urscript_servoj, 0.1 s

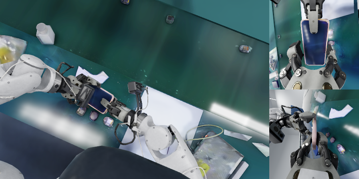R joints -64 -74 33 -91 -2 4 28, 313 188 166, 17 95 -26, 30 -30 -91, 12. L joints 73 -11 -49 -109 84 -38 14, 318 238 157, 19 -68 -71, -94 8 -33, 81. Camera 194 15 1047, 22 10 -97, 41 -91 0
servoj([-1.1247, -1.2981, 0.5702, -1.5963, -0.0435, 0.0700, 0.4966]) # right
rq_move(230) # right
servoj([1.2672, -0.2007, -0.8556, -1.9080, 1.4610, -0.6656, 0.2415]) # left
rq_move(83) # left

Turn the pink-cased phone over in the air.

servoj([-1.1247, -1.2981, 0.5694, -1.5977, -0.0439, 0.0729, 0.4956]) # right
rq_move(255) # right
rq_move(153) # left
